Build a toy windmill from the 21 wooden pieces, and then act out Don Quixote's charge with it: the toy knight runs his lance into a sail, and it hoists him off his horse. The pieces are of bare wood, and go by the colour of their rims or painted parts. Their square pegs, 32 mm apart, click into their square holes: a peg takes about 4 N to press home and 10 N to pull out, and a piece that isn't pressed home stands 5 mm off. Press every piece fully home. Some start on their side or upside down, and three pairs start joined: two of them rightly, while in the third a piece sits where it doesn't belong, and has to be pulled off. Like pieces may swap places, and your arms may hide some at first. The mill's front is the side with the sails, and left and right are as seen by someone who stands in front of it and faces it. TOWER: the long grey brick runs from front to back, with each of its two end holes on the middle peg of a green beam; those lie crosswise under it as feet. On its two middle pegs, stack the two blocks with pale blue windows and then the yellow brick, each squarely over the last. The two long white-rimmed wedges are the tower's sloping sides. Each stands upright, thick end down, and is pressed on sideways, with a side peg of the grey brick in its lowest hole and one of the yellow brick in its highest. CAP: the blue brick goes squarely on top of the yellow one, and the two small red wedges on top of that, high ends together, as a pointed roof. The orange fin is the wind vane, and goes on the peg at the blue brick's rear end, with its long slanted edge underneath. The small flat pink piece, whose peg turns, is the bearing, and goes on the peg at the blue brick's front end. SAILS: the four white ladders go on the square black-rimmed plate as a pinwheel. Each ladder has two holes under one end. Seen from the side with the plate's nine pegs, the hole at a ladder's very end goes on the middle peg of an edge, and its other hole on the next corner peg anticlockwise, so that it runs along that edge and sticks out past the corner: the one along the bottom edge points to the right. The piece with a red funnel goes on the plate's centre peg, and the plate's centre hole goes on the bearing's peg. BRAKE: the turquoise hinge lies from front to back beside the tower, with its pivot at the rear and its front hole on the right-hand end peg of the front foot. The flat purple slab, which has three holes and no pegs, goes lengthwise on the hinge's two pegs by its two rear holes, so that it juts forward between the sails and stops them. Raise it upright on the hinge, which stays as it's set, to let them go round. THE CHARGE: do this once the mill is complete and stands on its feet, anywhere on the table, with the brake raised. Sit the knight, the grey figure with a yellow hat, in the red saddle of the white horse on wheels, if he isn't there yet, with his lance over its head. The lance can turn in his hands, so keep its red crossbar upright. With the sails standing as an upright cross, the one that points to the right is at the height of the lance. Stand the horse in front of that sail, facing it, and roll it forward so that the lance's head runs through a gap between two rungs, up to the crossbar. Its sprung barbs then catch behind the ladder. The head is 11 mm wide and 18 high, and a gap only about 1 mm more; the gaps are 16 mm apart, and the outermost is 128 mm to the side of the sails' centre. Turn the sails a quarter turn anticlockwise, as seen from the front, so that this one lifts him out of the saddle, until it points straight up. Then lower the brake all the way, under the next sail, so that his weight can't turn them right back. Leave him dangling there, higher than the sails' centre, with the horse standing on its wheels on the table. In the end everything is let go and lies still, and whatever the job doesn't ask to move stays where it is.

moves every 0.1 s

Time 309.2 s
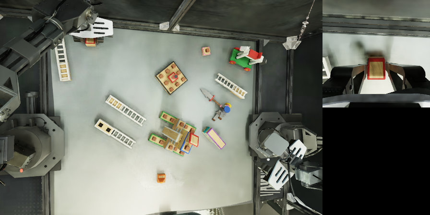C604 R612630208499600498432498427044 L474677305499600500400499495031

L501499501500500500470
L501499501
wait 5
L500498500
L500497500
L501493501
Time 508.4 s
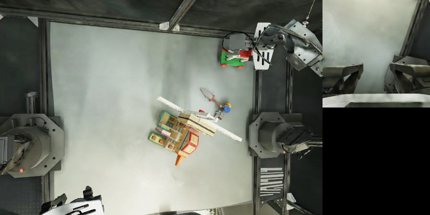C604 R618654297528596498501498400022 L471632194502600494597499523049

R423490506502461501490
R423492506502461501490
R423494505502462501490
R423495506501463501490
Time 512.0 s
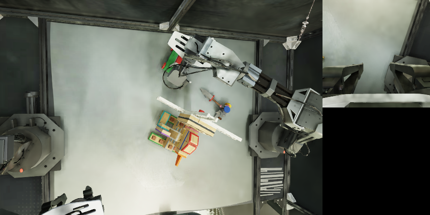C604 R556657299512596525589501454022 L471632194502600494597499523049

R503509498
R503509498
R502508498
R502507499
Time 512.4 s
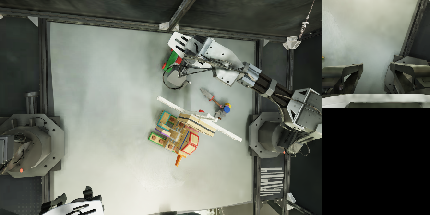C604 R556658299513596525588501453022 L471632194502600494597499523049

R502506500
R501506499
R501505499
R501504499
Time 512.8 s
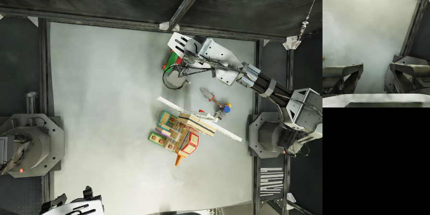C604 R556659299513596525588500453022 L471632194502600494597499523049

R500502500
hold
hold
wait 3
R500500500500500500518
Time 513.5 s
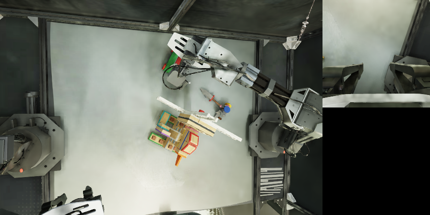C604 R557659299514596524588499453023 L471632194502600494597499523049

R499500500500501500518
R500500500500500500515
hold
R499498500
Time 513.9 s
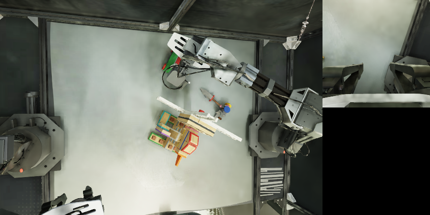C604 R557660299514596524588499453038 L471632194502600494597499523049

R499498500
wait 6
R500496499
R499494499
R498486497
R496479495
R495472493
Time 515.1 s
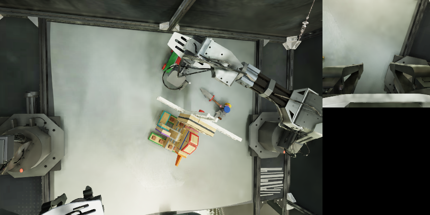C604 R556657298515596524588498452038 L471632194502600494597499523049

R495466492
R498464490500506503500
R501466487500513505500
R507471483500526508516
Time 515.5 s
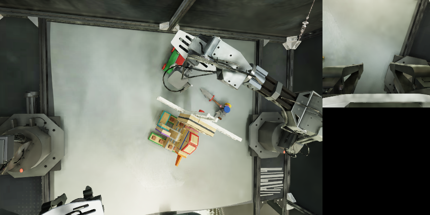C604 R556647294514597522582501442042 L471632194502600494597499523049

R512476480499536510516
R519484475498546511509
R525491472497552511500
R528497470497555509500
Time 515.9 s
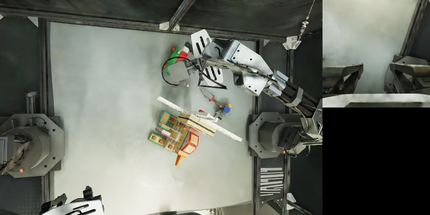C604 R561642286512598514543508410053 L471632194502600494597499523049

R530500471497556508500
R532504471496557507500
R533506471496558506500
R533509471495558504500
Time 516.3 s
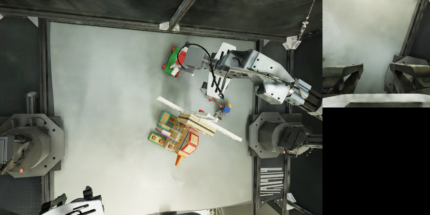C604 R571643273508600502463505407053 L471632194502600494597499523049

R533512470495558503500
R534515468494558501500
R534518468494557500500
R535521468493557498500
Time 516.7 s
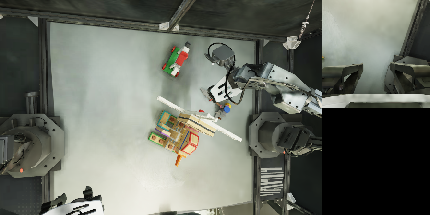C604 R582647262503600491410499456053 L471632194502600494597499523049

R535524467493558497500
R536527466493558495500
R536530466493557494500
R534530469493551493500
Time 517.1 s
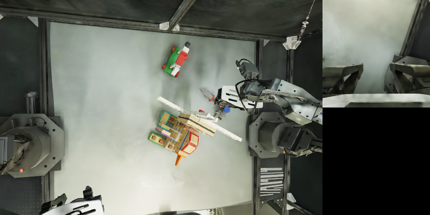C604 R593655250498599483404503527053 L471632194502600494597499523049

R532529472493546493500
R526523479494533494500
R520519486496523495500
R513513493497512496500
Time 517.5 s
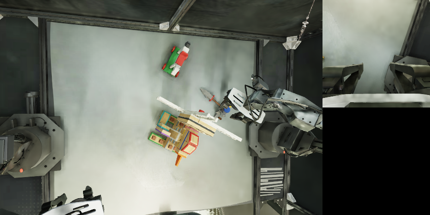C604 R600660243495598479421508560053 L471632194502600494597499523049

R508509497498506497500
R507507499498503497500
R507507500499502497500
R506507500499502498500
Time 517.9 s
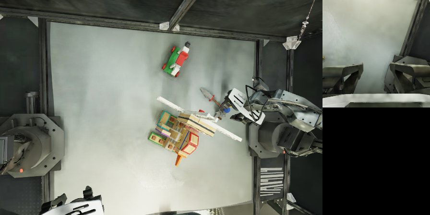C604 R601661242495598479422509563053 L471632194502600494597499523049

R506507500499502497500
R505505500
R503504500
R502503499
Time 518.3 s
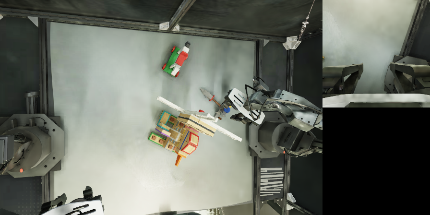C604 R601662242495598479424510564053 L471632194502600494597499523049

R502503500
R501501500
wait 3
R500503499
R500505499
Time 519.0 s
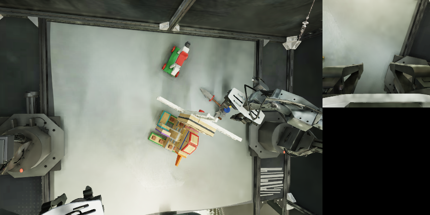C604 R602663242497598478424512564053 L471632194502600494597499523049

R500509498
R499513497
R499517495
R498518495
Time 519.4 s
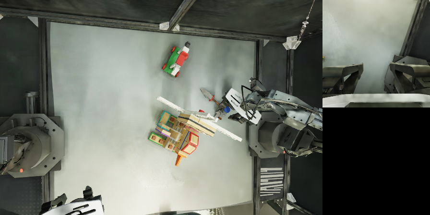C604 R603668242497598479425512565053 L471632194502600494597499523049

R498517494
R498516493
R497514494
R497511494
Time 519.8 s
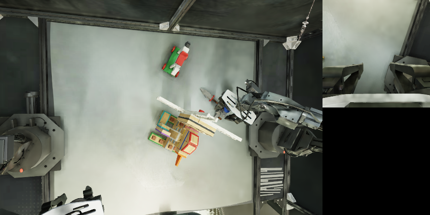C604 R602673241497598479425512565053 L471632194502600494597499523049

R498508495
R498505495
R498502496
R499501496
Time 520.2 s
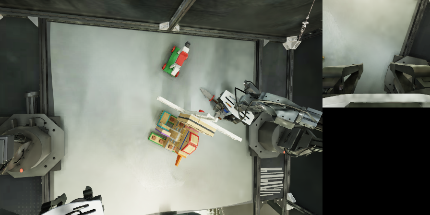C604 R602675241497598479425512565053 L471632194502600494597499523049

R499501497
R498500497
R498500496
R498500497
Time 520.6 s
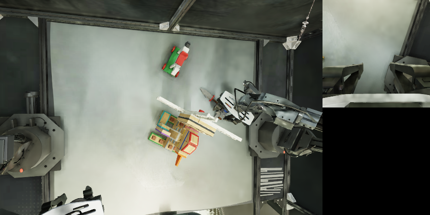C604 R602675240497598479424512565053 L471632194502600494597499523049

hold
hold
hold
hold
R501500500500500500460
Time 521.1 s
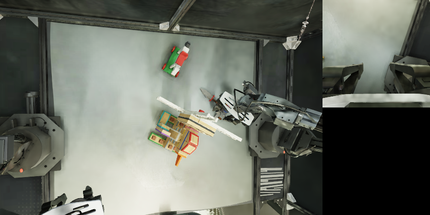C604 R602675240496598479424511564053 L471632194502600494597499523049

R501500500500500500460
R500500500500500500460
R500499501500500500465
R499499501500500501465
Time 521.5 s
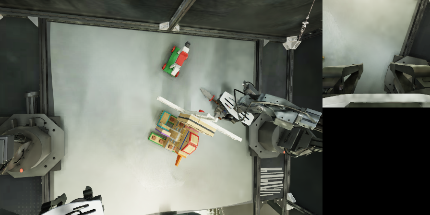C604 R602675240497598478424511564036 L471632194502600494597499523049

R500499500500500500465
hold
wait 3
R500499501 L506495501501496499500
R500497501 L512490501502492499500
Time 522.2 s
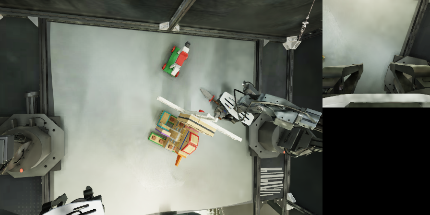C604 R602675240497598478424512564036 L472631194502600495597499525049

R499493502 L526479504503484497500
R498490503501500501490 L538470508504477495500
R490485513505496505490 L550461513506469492500
R485481522510493508490 L558456517507464491500
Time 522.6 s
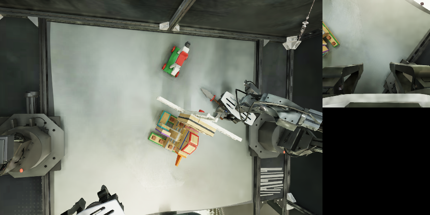C604 R602672241496598480422509562036 L485621196508600502585492553049

R476479540518487513490 L561455522507462489500
R469477554525482517490 L562454526506461488500
R463475567532476520490 L561455532506459487500
R460473573537473520490 L560457535506457486500
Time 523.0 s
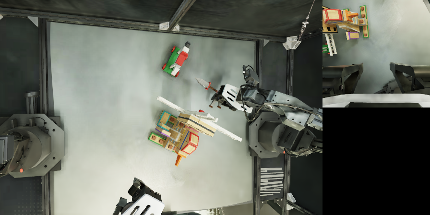C604 R592666258479598506410478538036 L507606205516597516547478585049

R458468574542471520490 L558460541506454484500
R456464571545469519490 L557462545506452482500
R455458563548466517490 L553467552506450481500
R455456555549466515490 L550471558506448480500
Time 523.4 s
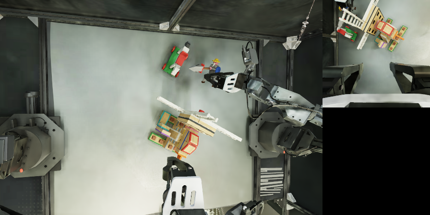C604 R577655280450577539414453481036 L527596220520592533486469594049

R455454540550466513490 L544479563506447479500
R457454530550466512490 L539485567505447479500
R458453516550468514490 L531497571505450480500
R460455504550468514490 L525506572506452481500
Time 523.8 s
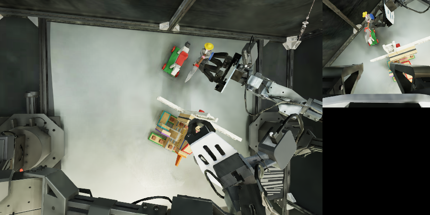C604 R561639288421539547441472424036 L541595243512586549427475563049

R460460490550470515490 L518518570505458484500
R460463481549471517490 L514527565504464488500
R463473479542477517490 L507530555503474492500
R466480480535482518490 L502531546502480495500
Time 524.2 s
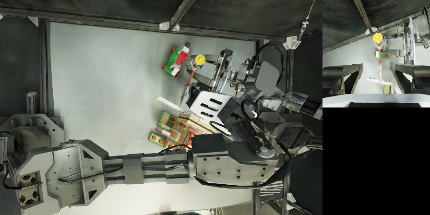C604 R548631282404502529472515405036 L546608264500584554405483527049

R473490486523489514490 L499523530501488497500
R478494489514493510490 L498517518500493499500
R486495494507496506490 L497505509500497499500
R493494498503498504490 L496498504
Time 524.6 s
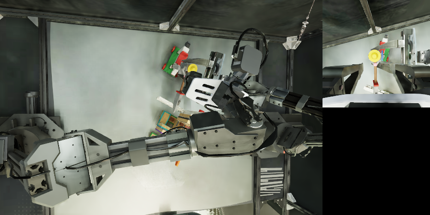C604 R542631278403490520478528407036 L547616270496585553403483519049

R497492500502500503490 L497493502
R498493500 L497491502
R498492501 L497490502502499498500
R498492500 L497490502502499498500
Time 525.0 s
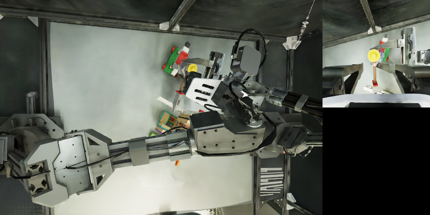C604 R542630278403488520477528407036 L547616270496585553403483519049

R498494499 L497490501
R499496500 L497491501
R499497500 L498492501
L498494500
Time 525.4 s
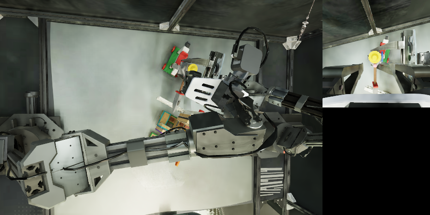C604 R542629278403487520477528407036 L546614270496584554403484518049

L499498499
hold
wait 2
L500502502
L500503503
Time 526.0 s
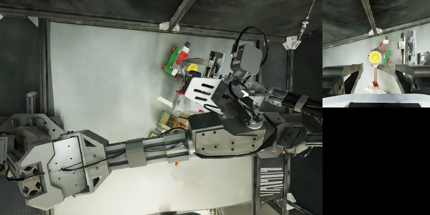C604 R541629278403487520477529407036 L546614271497584554403484518049

L500507505499500499500
L499510507
L499513510
L499514509
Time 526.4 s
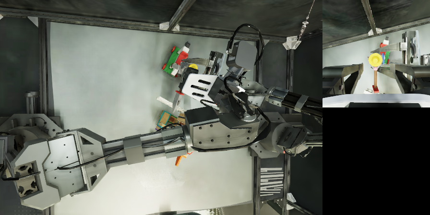C604 R541629278403487520477529407036 L546618273497584554403485518049

L500515510
L500514508
L500513507
L500511507
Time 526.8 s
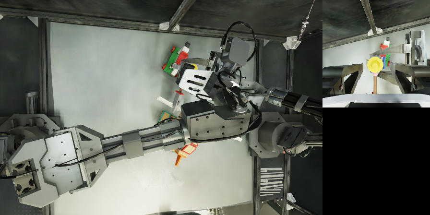C604 R541629278403487520477529407036 L546622276497584554403485518049

L500508505
L499506504
L499504502
L500503500
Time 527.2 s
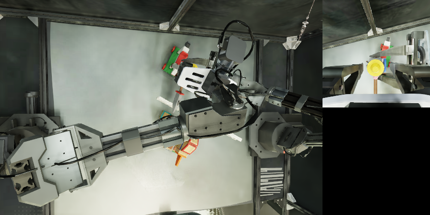C604 R541629278403487520477529407036 L545624277497584554403485518049

hold
hold
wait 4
L500501500500500500460
L500501501500500500460
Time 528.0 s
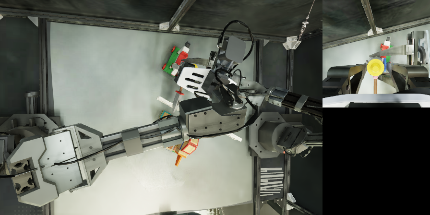C604 R542629278403487520477529407036 L545624277497584554403485518037

L500500501500500500464
L500500500500500500464
L500500501500500500464
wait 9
R500500500500499500514
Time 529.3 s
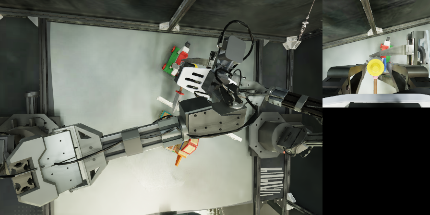C604 R542629278403487520477529407036 L545624277497584553403485518037

R500500500500499500511
R500500500500500500510
hold
hold
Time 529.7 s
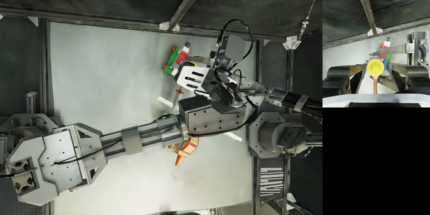C604 R541629278403487520477529407046 L545624278497585553403485518037

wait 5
R503501500
R506501499
R513502497
R519502496
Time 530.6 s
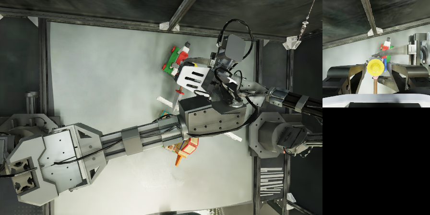C604 R542630278403487519478528407046 L545624278497585553403485518037

R525502495500501498500
R528501493500502496500
R530501492499505490500
R529502490498508484500 L501500501499501500490
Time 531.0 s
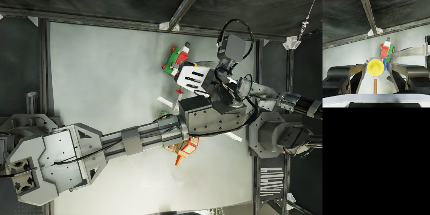C604 R552630276403495523476529407046 L545624278497584553403485518037

R533502487497512477500 L505502505494504500490
R536503482495513473500 L508507510489506501490
R539499476495512472500 L509512519485508501490
R543498474495511472500 L510515524483510500490
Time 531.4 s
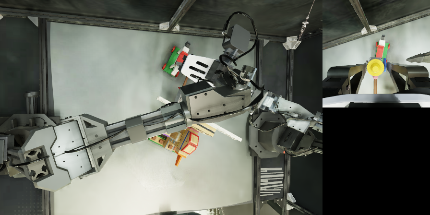C604 R565628271411525538471534410046 L549625281502590543405488529037

R544493470495508473500 L508514522485509499490
R542489465494505474500 L507512517489508499490
R541485459494501474500 L504508509493505499490
R537480453493497475500 L503505502496502499490
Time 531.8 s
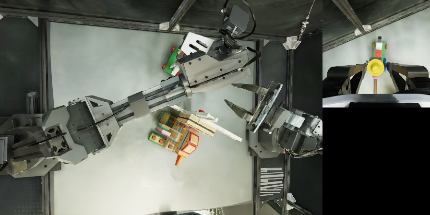C604 R580623258426553541477537410046 L550628287506595532407493537037

R535483445489493475500 L502503499
R534487439487489474500 L501504500
R534496434485488471500 L501504499
R534504432483487469500 L500503499
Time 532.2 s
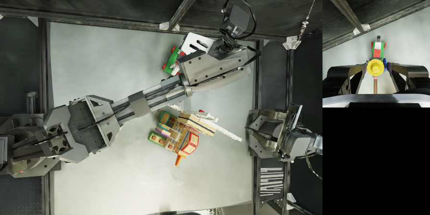C604 R593619237443579522499526404046 L551628286507595531408494538037

R536516433483488466500 L500502500
R538523436484491463500
R536525446488493464500 L500502500
R535524455491495466500 L500502500
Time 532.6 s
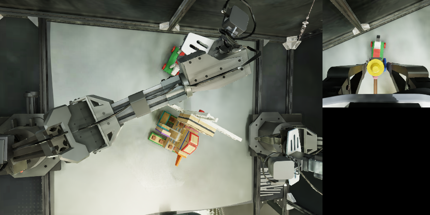C604 R607627215480598502515505401046 L551628286507595530408494538037

R526517469495497475500
R518512479497498481500
R508507489499499490500
R502503496500499495500
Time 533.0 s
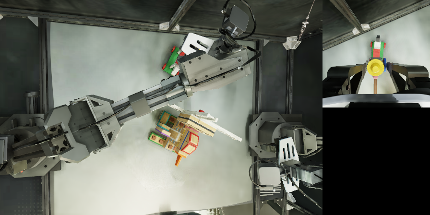C604 R614630209499600498518498402046 L551628286507595530408494538037

R499502499
R499502499
R498502499
R498501500
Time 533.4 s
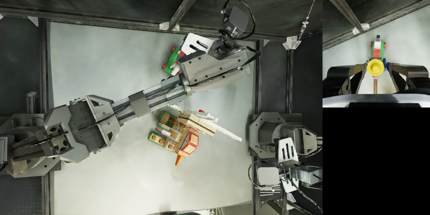C604 R614631209500600498518498402046 L551629286506595530408494538037

hold
hold
hold
hold
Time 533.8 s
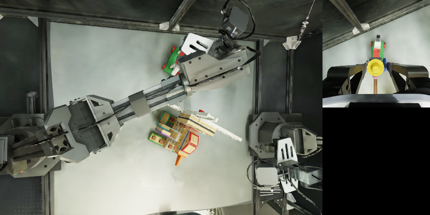C604 R613631209501600498518498402046 L551629286506595530408494538037

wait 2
L501501503499502500490
L502503505498503499490
L503509510496504499490
L504514513495505498490
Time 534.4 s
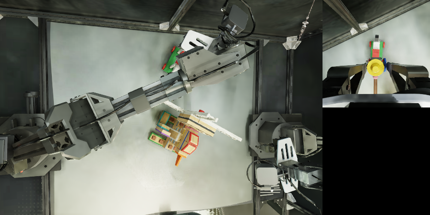C604 R613631209501600498518498402046 L551630287508596527409496542037

L503519513496505498490
L504519510497504497490
L503515505498503499490
L501509502
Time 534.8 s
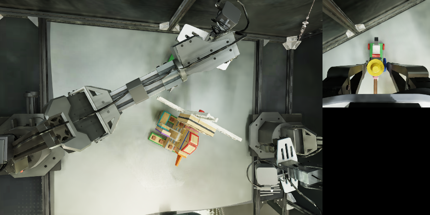C604 R613631209501600498518498402046 L552636291511597523411499545037

L501504500
L501503499
hold
hold
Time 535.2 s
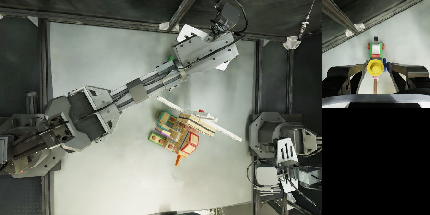C604 R613631209501600498518498402046 L552637291511597523411499546037

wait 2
L501501499
L500502499
L500504499501500499490
L500504500
